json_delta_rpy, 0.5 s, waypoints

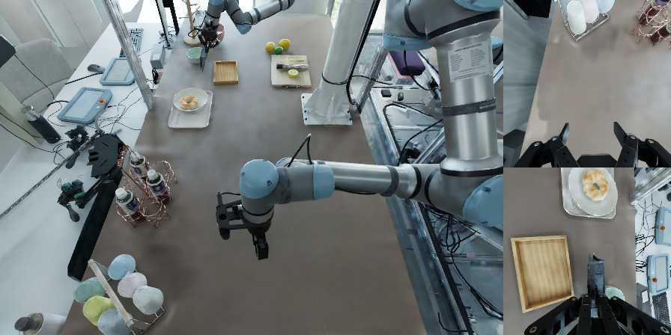R 690 -355 149, 31 -1 -95, 95 -3 31, 9. L 374 866 276, 0 6 -100, 23 -97 -6, 88. Camera 381 1129 1006, 1 -58 -81, -100 -3 0

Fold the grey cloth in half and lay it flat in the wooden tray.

{"right": {"position": {"x": -120.2, "y": 16.8, "z": 3.0}, "rotation": {"roll": -0.2, "pitch": -0.5, "yaw": 6.0}, "grip": 0.00}}
